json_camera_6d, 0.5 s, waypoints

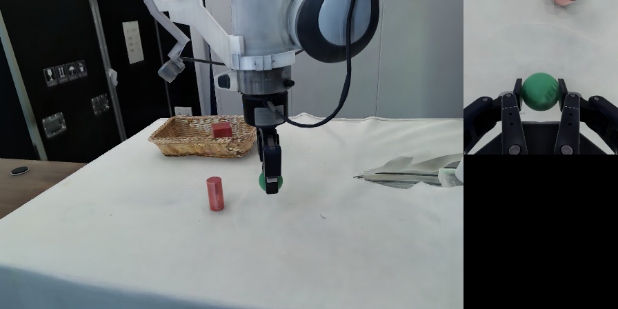R 70 49 633, 9 92 38, -2 -38 93, 44. Camera 352, -9 -92 -38
{"arm": {"position": [0.070, 0.049, 0.633], "rotation": [-0.995, 0.096, 0.014, -0.023, -0.377, 0.926], "gripper": 0.044}}

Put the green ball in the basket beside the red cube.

{"arm": {"position": [-0.031, -0.078, 0.799], "rotation": [-0.991, 0.044, 0.127, 0.101, -0.386, 0.917], "gripper": 0.003}}
